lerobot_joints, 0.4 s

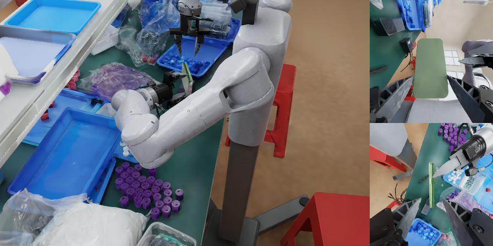R joints 10 -23 6 -133 16 41 89, 259 -136 316, 1 16 -99, 90 44 8, 46. L joints 29 -49 3 -92 -121 59 -32, 243 -70 227, -51 -85 -15, -5 -15 99, 74. Camera -85 931 1024, 23 -69 -68, -95 -32 0
{"right_j1.pos": 10.0, "right_j2.pos": -23.3, "right_j3.pos": 5.6, "right_j4.pos": -132.7, "right_j5.pos": 16.1, "right_j6.pos": 40.6, "right_j7.pos": 89.3, "right_grip.pos": 56, "left_j1.pos": 28.9, "left_j2.pos": -49.0, "left_j3.pos": 3.4, "left_j4.pos": -91.6, "left_j5.pos": -121.3, "left_j6.pos": 58.7, "left_j7.pos": -31.7, "left_grip.pos": 90}

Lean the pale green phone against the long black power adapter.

{"right_j1.pos": 15.0, "right_j2.pos": -25.4, "right_j3.pos": 0.0, "right_j4.pos": -132.6, "right_j5.pos": 18.0, "right_j6.pos": 40.6, "right_j7.pos": 87.3, "right_grip.pos": 54, "left_j1.pos": 24.1, "left_j2.pos": -49.2, "left_j3.pos": 10.1, "left_j4.pos": -92.0, "left_j5.pos": -125.1, "left_j6.pos": 55.7, "left_j7.pos": -33.9, "left_grip.pos": 41}
